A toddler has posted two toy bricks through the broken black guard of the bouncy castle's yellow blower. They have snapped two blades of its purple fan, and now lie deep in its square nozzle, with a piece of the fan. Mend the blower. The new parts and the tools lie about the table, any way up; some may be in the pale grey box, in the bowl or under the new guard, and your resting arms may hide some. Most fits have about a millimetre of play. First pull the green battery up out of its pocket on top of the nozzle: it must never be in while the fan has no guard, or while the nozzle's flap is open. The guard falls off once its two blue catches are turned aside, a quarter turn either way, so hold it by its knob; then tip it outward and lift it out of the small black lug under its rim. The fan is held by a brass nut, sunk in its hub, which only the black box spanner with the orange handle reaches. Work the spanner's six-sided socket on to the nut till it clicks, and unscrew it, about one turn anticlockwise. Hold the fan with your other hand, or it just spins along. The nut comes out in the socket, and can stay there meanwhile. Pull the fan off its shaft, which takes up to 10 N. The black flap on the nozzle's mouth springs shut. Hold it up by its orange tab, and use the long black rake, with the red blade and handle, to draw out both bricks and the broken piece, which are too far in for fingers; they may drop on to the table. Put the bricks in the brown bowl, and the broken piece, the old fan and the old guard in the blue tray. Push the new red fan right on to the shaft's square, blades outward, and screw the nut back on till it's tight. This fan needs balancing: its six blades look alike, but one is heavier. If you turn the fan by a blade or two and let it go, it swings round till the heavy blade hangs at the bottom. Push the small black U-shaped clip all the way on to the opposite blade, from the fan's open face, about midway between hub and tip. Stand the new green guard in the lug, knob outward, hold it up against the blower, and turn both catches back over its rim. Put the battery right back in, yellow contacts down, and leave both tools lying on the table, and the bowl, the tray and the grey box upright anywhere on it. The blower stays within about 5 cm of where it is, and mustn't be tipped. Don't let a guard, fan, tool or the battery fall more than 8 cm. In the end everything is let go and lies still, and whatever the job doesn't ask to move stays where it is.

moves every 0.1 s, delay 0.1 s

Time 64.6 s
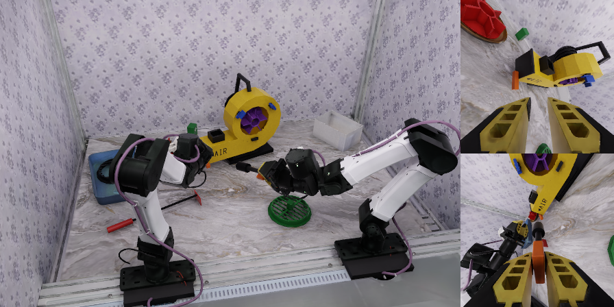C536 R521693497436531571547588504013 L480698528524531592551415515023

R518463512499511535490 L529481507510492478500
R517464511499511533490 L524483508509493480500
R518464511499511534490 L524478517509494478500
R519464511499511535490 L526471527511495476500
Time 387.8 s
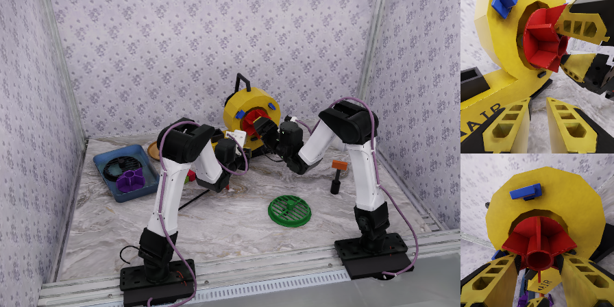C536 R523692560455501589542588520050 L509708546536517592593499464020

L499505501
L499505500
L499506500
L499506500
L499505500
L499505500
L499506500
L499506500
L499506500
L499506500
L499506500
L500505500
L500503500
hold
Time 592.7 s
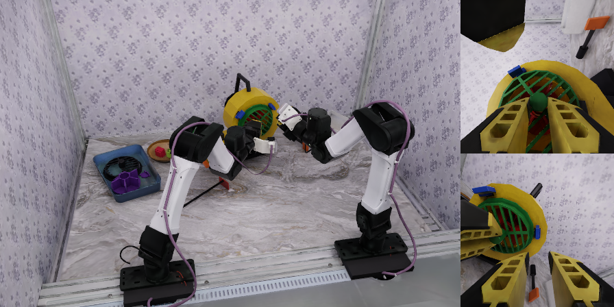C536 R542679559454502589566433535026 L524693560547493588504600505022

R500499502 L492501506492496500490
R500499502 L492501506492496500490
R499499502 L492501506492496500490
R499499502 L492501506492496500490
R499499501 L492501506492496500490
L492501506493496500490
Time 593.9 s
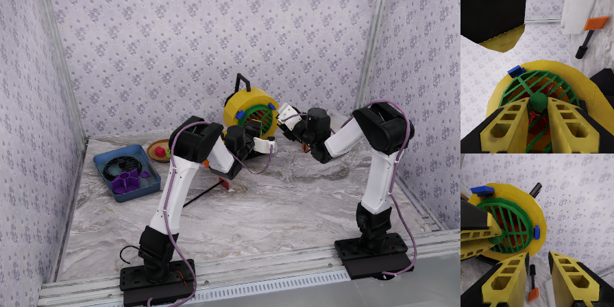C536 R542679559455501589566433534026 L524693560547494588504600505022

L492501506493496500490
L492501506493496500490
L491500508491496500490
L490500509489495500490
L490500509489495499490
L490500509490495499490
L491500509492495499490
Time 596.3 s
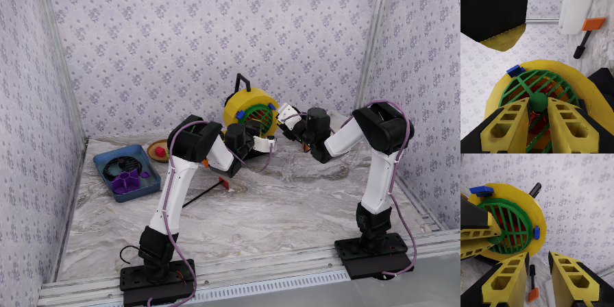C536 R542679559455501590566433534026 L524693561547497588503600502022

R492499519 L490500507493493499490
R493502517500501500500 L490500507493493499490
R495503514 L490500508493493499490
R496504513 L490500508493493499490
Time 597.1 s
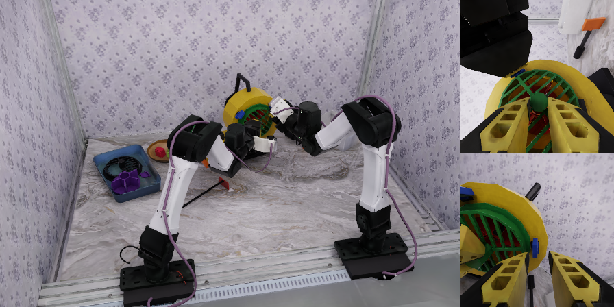C536 R537677569455499589567433532026 L524693561547497588503600502022

R498506509499501499500 L490500508493493499490
R500506508 L490500508493493499490
R501506506 L490500507493493499490
R503505503 L490500507493493499490
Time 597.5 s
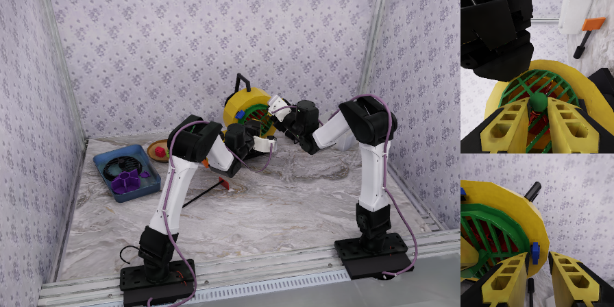C536 R536678571455499590567433532026 L524693561547497588503600502022

R503504502 L490500508493493499490
R503504502 L490500508493493498490
R503505502 L490500508493493499490
R503504502 L490500507493493499490
R503504502 L490500507493493499490
R503504502 L490500508493493499490
R503505502 L490500507493493498490
R503505502 L490500507493493499490
R502504501 L490500508493493499490
R501504501 L490500507493493499490
R501504501 L490500507493493499490
R502504501 L490500508493493499490
R502504502 L490500507493493498490
R502504501 L490500507493493499490
R502504501 L490500508493493499490
R502504501 L490500508493493498490
R502505501 L490500507493493499490
R502504501 L490500508493493498490
R502504501 L490500508493493498490
R502504501 L490500507493493499490
R502505501 L490500508493493499490
R502505501 L490500507493493498490
R501504501 L490500507493493498490
R502505500 L490500507493493498490
R503505500499500498500 L490500507493493499490
R503505500 L490500508493493498490
R502505500 L490500508493493498490
R502505500 L490500507493493498490
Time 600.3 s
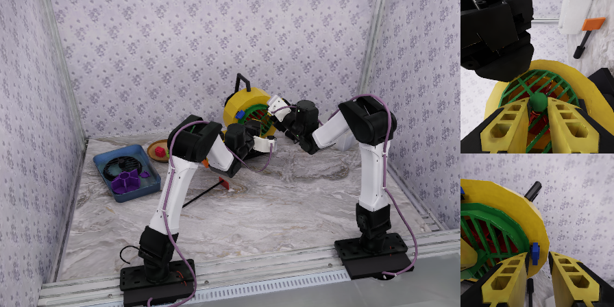C536 R536678571455499590567433532026 L524693561547497588503600502022

R502505500 L490500507493493498490
R502505500 L490500507493493499490
R502505500 L490500508493493499490
R502505500 L490500508493493498490
R502505500 L490500507493493498490
R502504500 L490500507493493498490
R502504500 L490500508493493499490
R502505500 L490500508493493499490
R501505500 L490500507493493498490
R501504499 L490500507493493498490
R501504499 L490500507493493498490
R501504499 L490500508493493498490
R501504499 L490500508493493498490
R501504499 L490500507493493499490
R501504499 L490500507493493498490
R501504499 L490500507493493498490
R501504499 L490500507493493499490
R500503499 L490500508493493499490
R500503499 L490500508493493498490
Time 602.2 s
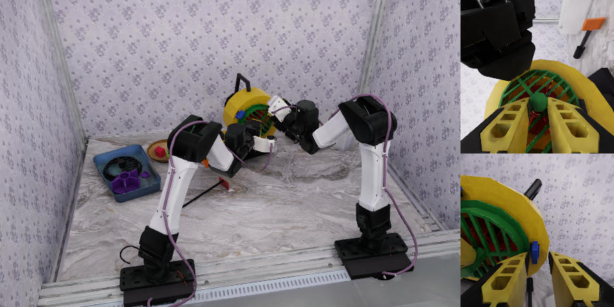C536 R536678571456499590566432532026 L524693561547497588503600502022

R500502499 L490500507493493498490
R500502499 L490500507493493498490
R500502499 L490500507493493499490
R500502499500500500473 L490500507493493499490
R500502499500500500473 L490500507493493498490
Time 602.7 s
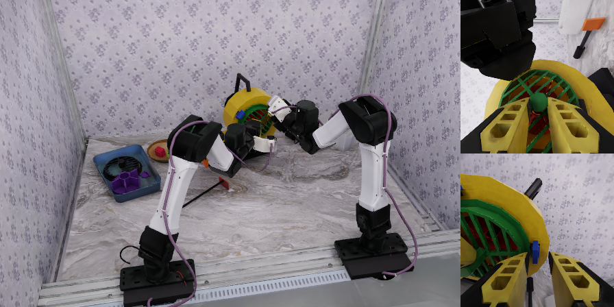C536 R535679571454501589565432534010 L524693561547497588503600502022

R501499500501501500490 L490500507493493498490
R503498500501502501493 L490500507493493498490
R503498500501502501492 L490500508493493498490
R503498500501502501493 L490500508493493498490
R503498500494501515492 L490500507493493498490
R503498500487501529492 L490500508493493498490
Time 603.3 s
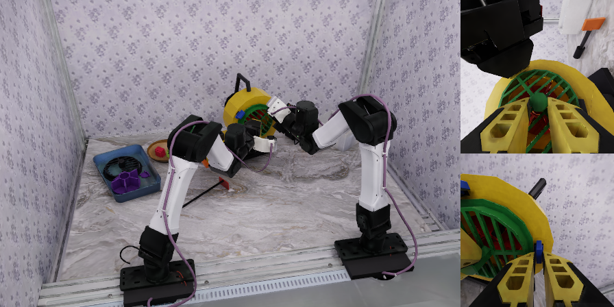C536 R535679571454501589566433535008 L524693561547497588503600502022

R503498500481501542492 L490500507493493498490
R503498500478501549492 L490500507493493498490
R503498500476500553492 L490500508493493498490
R502498500475500555492 L490500507493494499490
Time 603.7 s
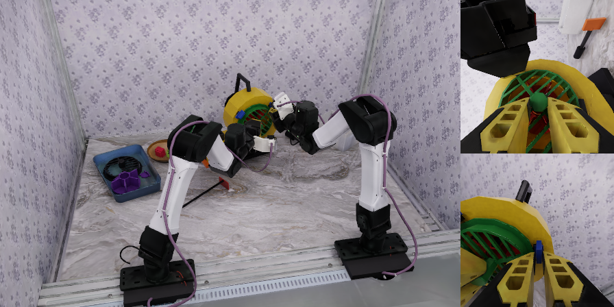C536 R535679571454501589585470544008 L523693561546497589505600501022

R502498500474500556493 L491501506494494500490
R502498500474500556493 L491501506494494500490
R502498500474500556493 L491501506494494500490
R502498500474500556493 L491501506494494500490
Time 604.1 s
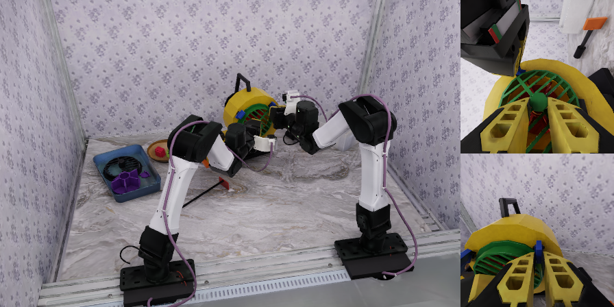C536 R536679571455500589586526544008 L523693561546497589505600501022

R502498500474500556493 L491501506494495500490
R501498500474500557493 L491501506494495500490
R501498499481500542493 L491501506494495500490
R501498499489500527493 L491501506494495500490
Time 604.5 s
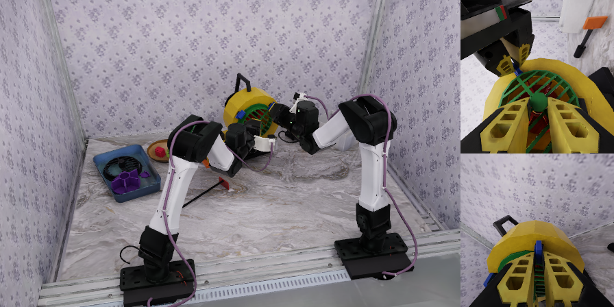C536 R536679571455500589562572531008 L523693561545497589504600501022

R501498499494500515520 L491501506494495500490
R501498499497500509520 L491501506494495500490
R501498499499501505515 L491501506494495500490
R501498499500501504500 L491501506494495500490
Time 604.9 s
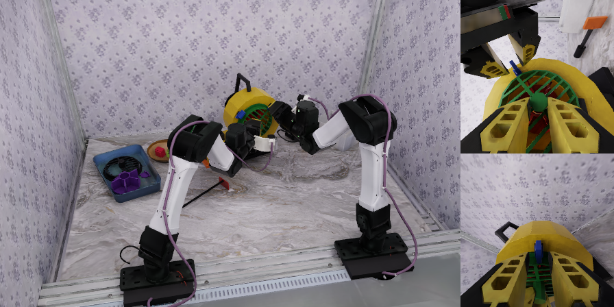C536 R536679571455500589555579527026 L523693561545497589504600501022

R501498499500501503500 L491501506494495500490
R501498499 L491501506494495500490
R501497499 L491501506494495500490
R501497500 L491501506494495500490
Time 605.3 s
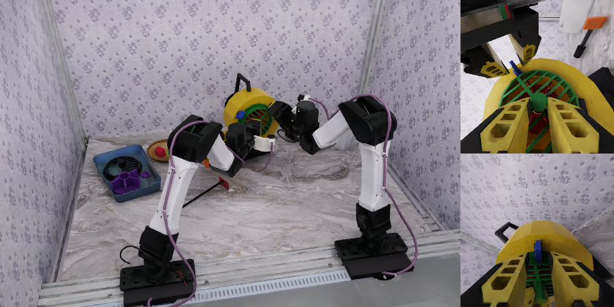C536 R536680571455501589554579527026 L523693561545497589504600501022

R500497499 L491501506494495500490
R500497499 L491501506494495500490
R505497490 L491501506494495500490
R508498483 L491501506494495500490
R510495479 L491501506494495500490
R508488483502501503500 L491501506494495500490
R506485486503500504500 L491501506494495500490
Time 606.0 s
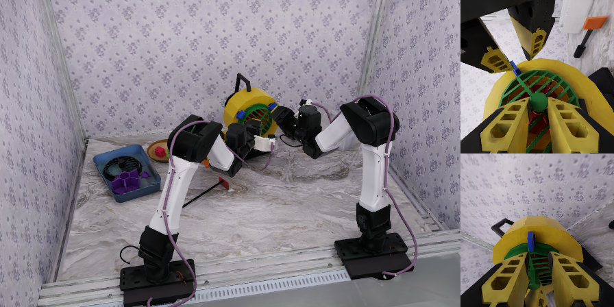C536 R539684567455504589556579524026 L524693561545497589504600501022

R505480487504500504500 L490501506494495500490
R505480486505500504500 L491501506494495500490
R504479486505500505500 L490501506494495500490
R504480487505500505500 L490501506494495500490
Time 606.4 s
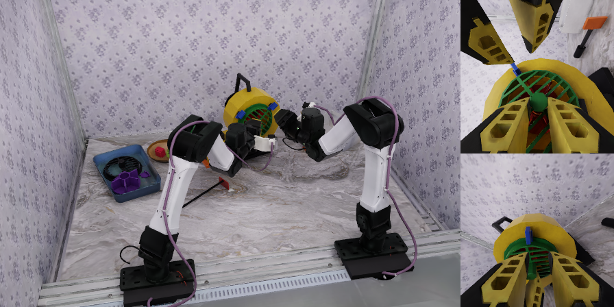C536 R541685564456505589556579523026 L524693561545497589504600501022

R503479488505500505500 L491501506494495500490
R503477488506500505500 L491501506494495500490
R502475490506500505500 L490501506494495500490
R501476492506500505500 L491501506494495500490
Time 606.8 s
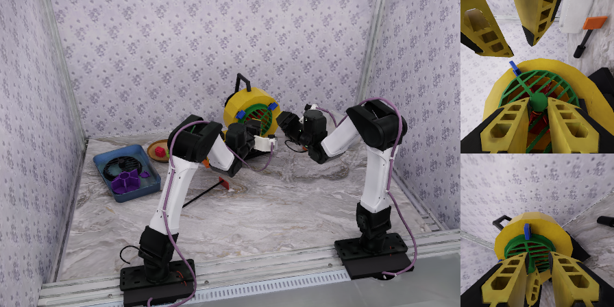C536 R542685561456506589557579523026 L524693561545497589504600501022

R499477494506500505500 L490501506494495500490
R499479495506500505500 L490501506494495500490
R499480495505500505500 L490501506494495499490
R500479496505500505500 L490500506494495499490
R499479496506500505500 L491501506494495500490
R499479496506500505500 L491501506494495500490
R499479495506500505500 L491501506494495500490
R499479495505500505500 L490501506494495500490
R499479495505500505500 L490501506494495500490
R499479496505500505500 L490501506494495499490
R499479496505500505500 L490501506494495499490
R499479496505500505500 L490501506494495500490
R499479496505500505500 L490501506494495500490
R499479496505500505500 L491501506494495499490
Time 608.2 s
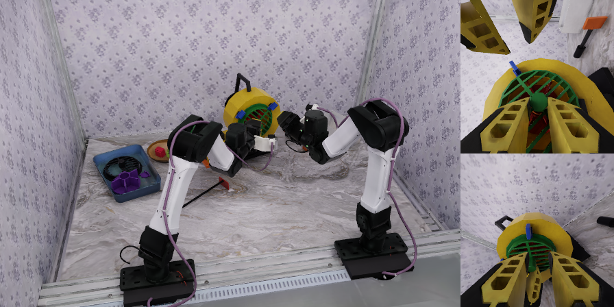C536 R542684561456505589556580523026 L524693561545497589504600501022

R500481496505500504500 L490501506494495500490
R500486498504500503500 L490501506494495500490
R500494499 L491501506494495499490
R499499499 L491501506494495499490
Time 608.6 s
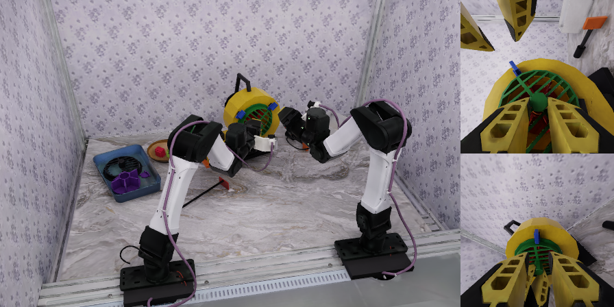C536 R543679560456500590553580526026 L524693561545497589504600501022

L490501506494495499490
L490500506494495500490
L491501505494495500490
L491501506494495499529
L490501506494495499529
L491501505494495500524
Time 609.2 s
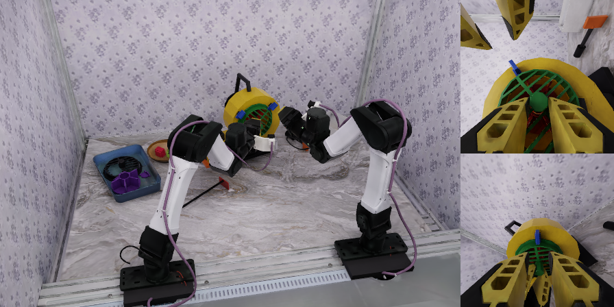C536 R543679560456499590553581527026 L523694562545499589504600499049

L492497503496496499500
L492496503497496499500
L492496503497496499500
L492496503496496499500
L496496501499498499500
L500496499501500499500
L495496487
L491497474
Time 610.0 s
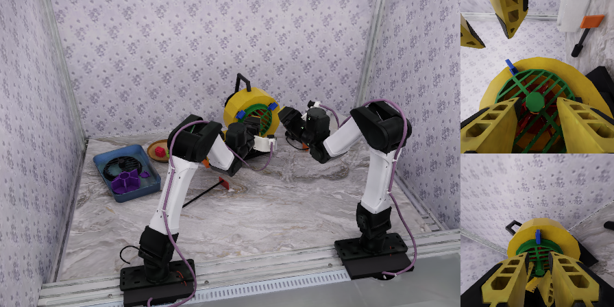C536 R543679560456499590553581527026 L523694562545500590504600499050

L486498461
L487494453
L488483450503501498500
L488478450504501496500
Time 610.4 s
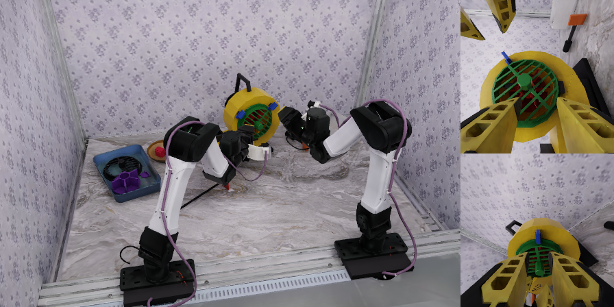C536 R543679560456499590553581527026 L515698552542502591502600496050

L495481461503502496500
L488481472499501492500
L479480481495499487500
L476482483494499487500
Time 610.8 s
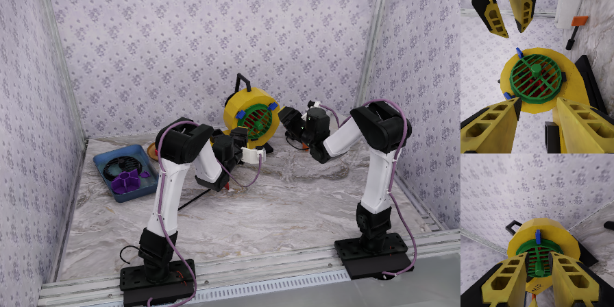C536 R543679560456499590553581527026 L510693544540499591508600498050

R489501489500499498500 L472483489492498486500
R479500479501498495500 L473491491489499486500
R472499472502497494500 L474498491486500486500
R473494470503498492500 L474500491485501486500
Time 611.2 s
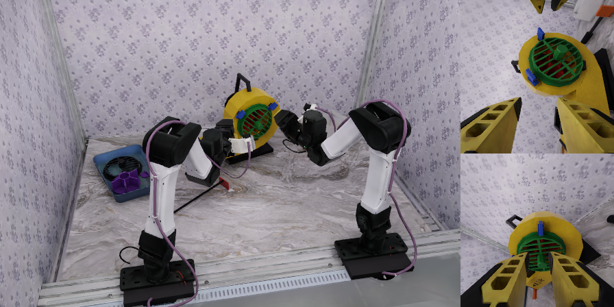C536 R535681554452501588553580528026 L497683546532494595524597498050

R477492471504499491500 L477502491484502486500
R479494473503500490500 L480504491483503486500
R478500473502500489500 L480506490483503486506
R477504473502500487500 L480506491482504485506
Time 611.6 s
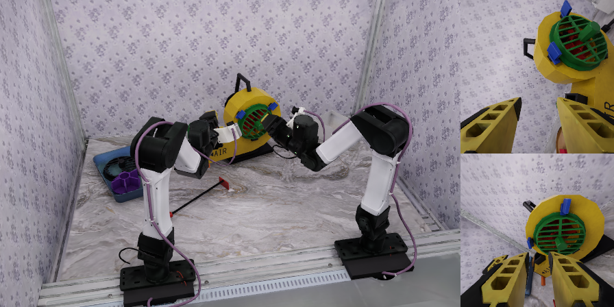C536 R525677544448499585554576535026 L485678547525497597539592493053

R478504475501500487500 L481506491483504485500
R479503495501503489500 L480504492483504484500
R481500515501506491500 L479500493483503483500
R482496525502506493500 L485498494485504484500
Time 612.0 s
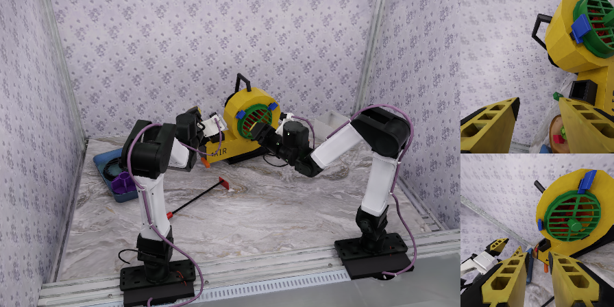C536 R516678538446501584559572537026 L472677548520505598553584485055

R488501521501505493500 L484494496485504483500
R495506512500503493500 L483494497484504481500
R499506507499502494500 L490499496486504484500
R498505507499501494500 L490502499484503482500
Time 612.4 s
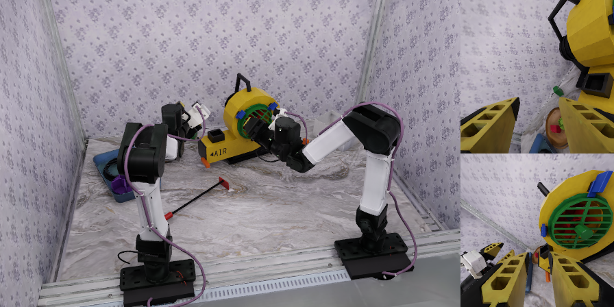C536 R514677541449500586560571536026 L460672550515510598566573482055

R498505507499501494500 L491507502482503481500
R498505506499501495500 L487512509480501479500
R498504506499501495500 L487520514478500478500
R497504506500501495500 L497538520474501479500
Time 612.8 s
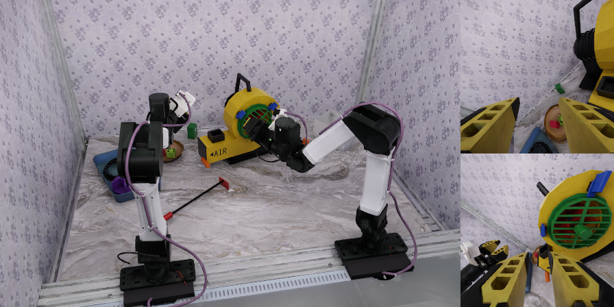C536 R514678541449501586561571535026 L452668554512515598577561481055

R497504506500501495500 L503552523471502479500
R498504506500501495500 L509548514475503484500
R498503507500501495500 L512547512477503485500
R498503507500501495500 L513545513478502486500
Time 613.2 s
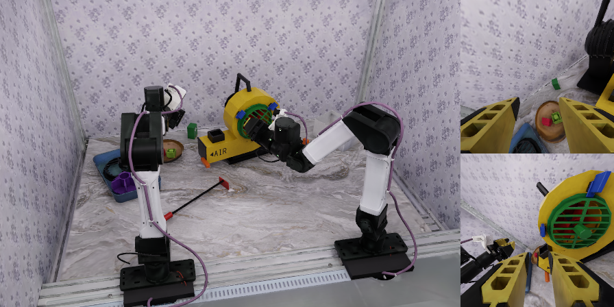C536 R514678541449501586561571535026 L446678564511532594587542475055

R497503506500501495500 L514541516480502486500
R497503506499501495500 L513545517478501486500
R497503506499501495500 L513548517477501486500
R497503506499501495500 L513545516478501486500
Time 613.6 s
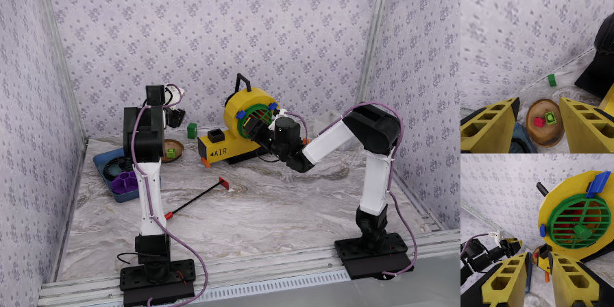C536 R514678541449501586561571535026 L445686574512543590592529474055

R498503507500501495500 L513548515478501486500
R497502506500501496500 L514550514476501485500
R497502506500501496500 L515548512477501486500
R497502506500500496500 L520549511479502487500
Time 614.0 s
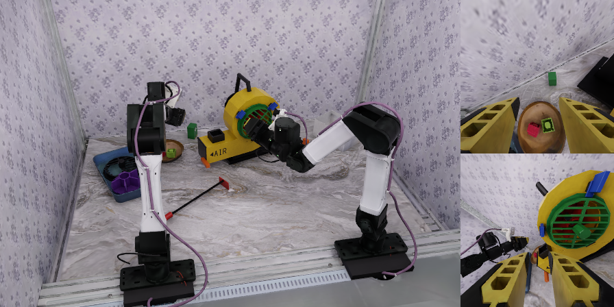C536 R514678541449501586561571535026 L444695584513553584595516475055

R498502507500501496500 L525550508481503489500
R497502506500500496500 L528548507483503490500
R496502506500500496500 L529540501486504491500
R497502506500500496500 L530534498488505493500
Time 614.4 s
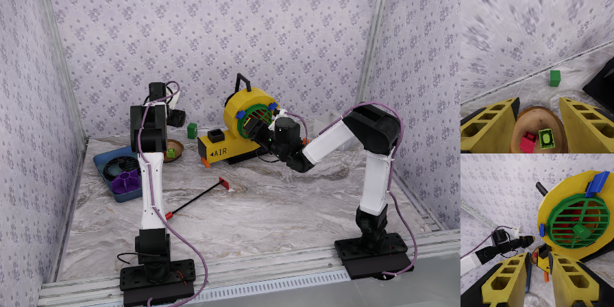C536 R514678541449501586561571535026 L443705590513560579597508477055

R497502506500500496500 L533528498491506494500
R497502506500500496500 L535525499493506495500
R497502506500500496500 L535525498493507495500
R497502506500500496500 L533524497493506496500
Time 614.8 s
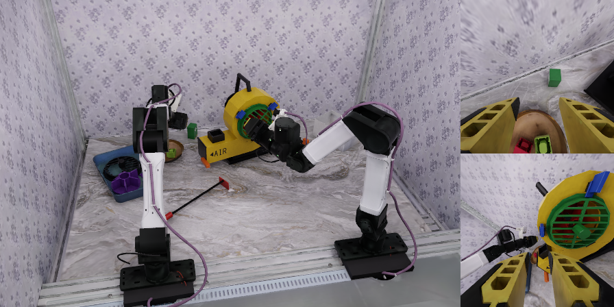C536 R514678541449501586562571535026 L446710592515562577597505477055

R497502505500500496500 L530520499494506496500
R499503504499501496500 L529519498494506496500
R500503503499501497500 L529519498495506497500
R500503503 L529520497494506497500
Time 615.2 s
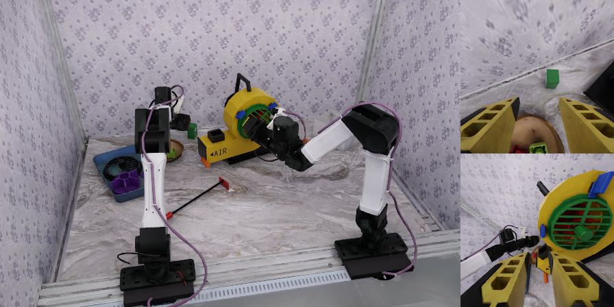C536 R513678542450503586563569535026 L447711594516561577597505477055

R500502502 L528520495494505497500
R500502502 L526516495495505497500
R500502502 L525514493495505497500
R500502502 L524514493495505497500
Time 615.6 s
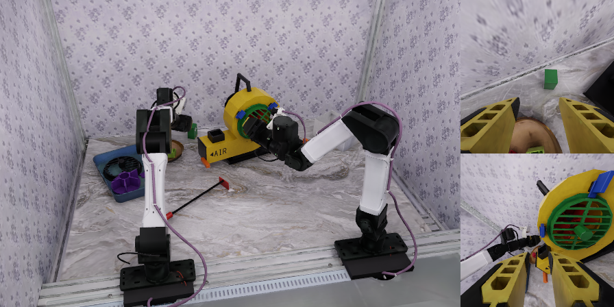C536 R513678542450503586564569535026 L449713595516562577597504476055

R501502502 L523514493495505497500
R501501502 L523514493495505498500
R500501502 L523514493495505498500
R500502502 L523514493495505498500
R501501502 L523514493495505498500
R500501502 L523514493495505498500
R501501502 L521514493495505498500
R501501502 L515513494495504498500
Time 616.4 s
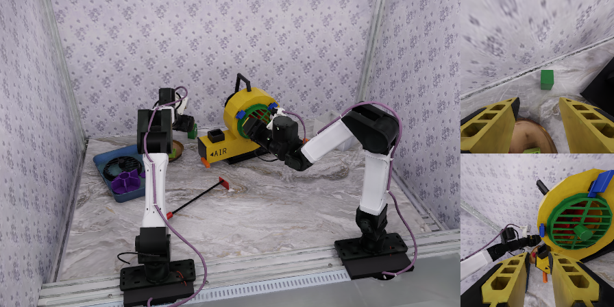C536 R513678542450503586564569535026 L453714594518562576596504474055

R500501502 L506510494496502498500
R500501502 L502507495496501498500
R501501502 L501505495497501498500
R501501502 L501505495497501498500
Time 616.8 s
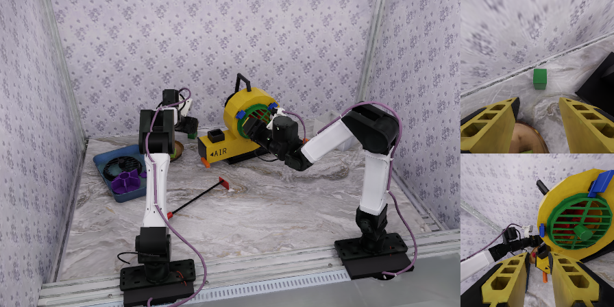C536 R513678542450503586564569535026 L455715594519563575596503473055

R501501502 L501505495497501498500
L501505495497501498500
R500501502 L501505495497501498500
L501505495497501499500
L501504496
L501503497
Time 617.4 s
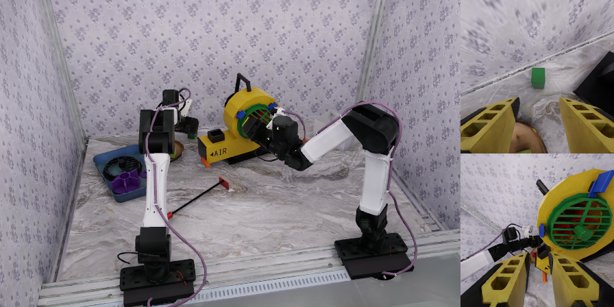C536 R513678542450503586564569535026 L455716593521564574596501472055

L500502498
L500501499
L499501499
hold
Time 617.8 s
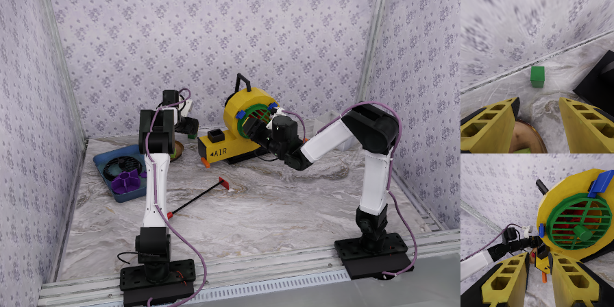C536 R513678543450504586564568535026 L455716593521565573596501472055

hold
hold
R497500508501501499500 L502506508
R493501517 L503511516502501500500
R490501523502502498500 L504516522
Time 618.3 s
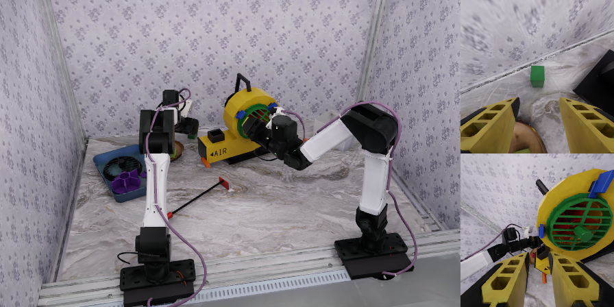C536 R512678545451503587565568534026 L455717595521564574596501472055

R489501523503502498500 L503518523503500499500
R490500520503502498500 L504514523504500499500
R491499516 L504508521504500499500
R495497510 L504500517505500500500
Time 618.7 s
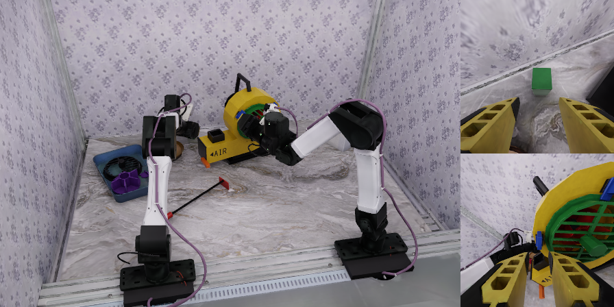C536 R509680553453503588568565533026 L455726601521564574596500472055

R496497508 L506498514505501500500
R496498508501501501500 L506498512504501500500
R494500508 L507499513504501500500
R496501505 L506500510503500500500
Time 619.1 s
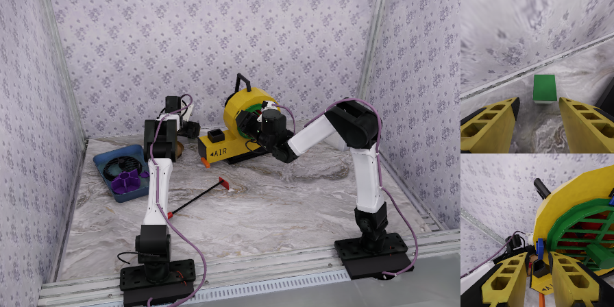C536 R507679556454502589568565534026 L456726605522562576596501472055

R498501502 L505501508503500499500
L505501508
L505501510503500500500
L505500511504500500500
